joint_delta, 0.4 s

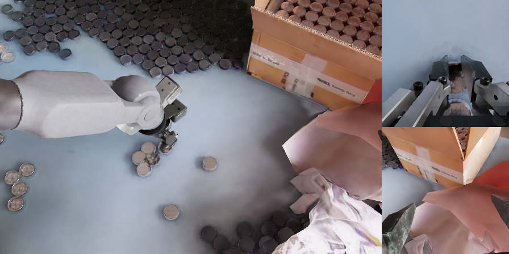R joints -40 -7 0 120 99 -24 12, 532 -321 265, 77 24 -60, 30 -96 0, 88. L joints -41 -64 109 -84 -118 31 -8, 553 140 6, 21 -16 -96, -58 -82 1, 16. Camera 114 13 957, 46 8 -89, 17 -99 0

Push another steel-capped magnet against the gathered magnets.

L476497536477490480504499
